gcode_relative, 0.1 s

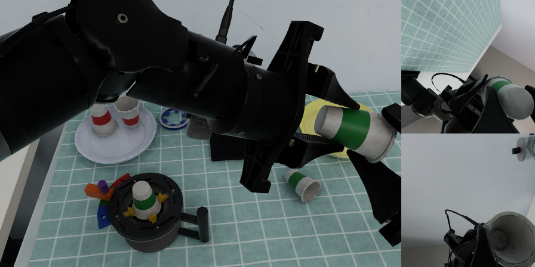R 233 -107 342, 84 52 15, 2 25 -97, 51. L 244 -65 352, 23 -84 -49, 56 -30 77, 34. Camera 17 49 586, 68 4 -73, 1 -100 -4

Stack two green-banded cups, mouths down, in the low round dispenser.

T1 G91 G1 X-0.2 Y0.4 Z-0.1 A0.0 B0.0 C0.0 S72.4
T2 G91 G1 X-1.1 Y0.2 Z0.0 A0.0 B0.0 C0.0 S26.6
